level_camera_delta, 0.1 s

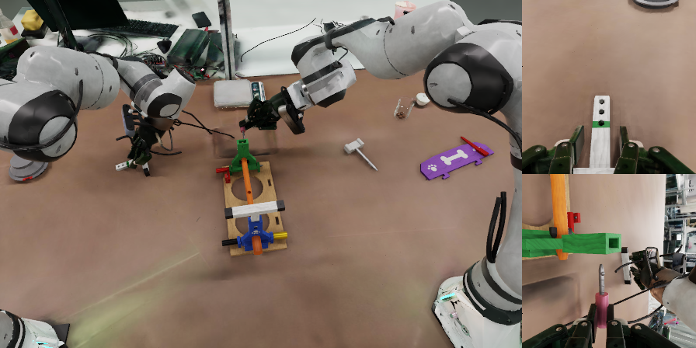R -54 727 768, -86 49 -13, -49 -87 -7, 13. L -427 839 718, -61 76 -24, -37 0 93, 42. Camera 857, 0 79 62, 100 0 0

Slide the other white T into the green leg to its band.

R500500500500500500487 L500500500500500500496
